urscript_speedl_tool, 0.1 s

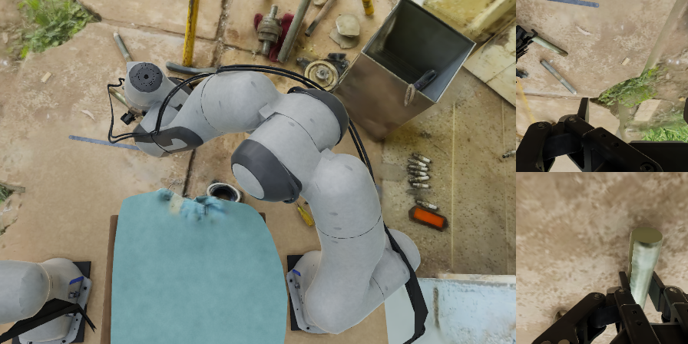R -262 1008 467, -27 94 20, -60 0 -80, 24. L -500 641 305, -2 88 48, -100 -1 -2, 88. Camera 1029, 10 96 27, 99 -11 0

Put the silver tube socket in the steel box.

speedl(in_tool([-0.031, -0.003, -0.091, 0.00, 0.00, 0.00]), a=5) # right
rq_move(254) # right
speedl(in_tool([0.000, 0.000, 0.000, 0.00, 0.00, 0.00]), a=5) # left
rq_move(0) # left
